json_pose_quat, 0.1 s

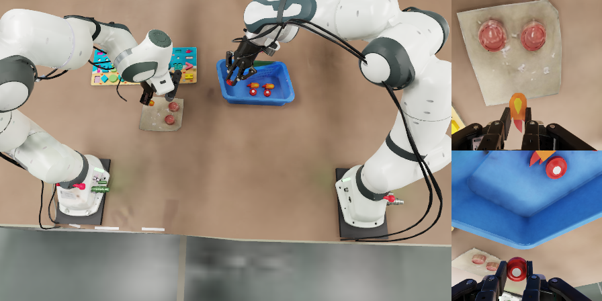R 364 -25 133, -49 42 -76, -65 -76 0, 29. L 288 299 90, -12 32 -94, -98 12 17, 21. Camera -255 -27 1190, 30 1 -95, 4 -100 0
{"right": {"position": [0.364, -0.025, 0.133], "rotation": [0.120, -0.881, 0.325, 0.322], "gripper": 0.029}, "left": {"position": [0.288, 0.299, 0.090], "rotation": [0.059, -0.641, 0.747, 0.163], "gripper": 0.021}}

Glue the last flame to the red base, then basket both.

{"right": {"position": [0.364, -0.025, 0.132], "rotation": [0.120, -0.882, 0.324, 0.322], "gripper": 0.000}, "left": {"position": [0.269, 0.267, 0.077], "rotation": [0.110, -0.663, 0.720, 0.175], "gripper": 0.000}}
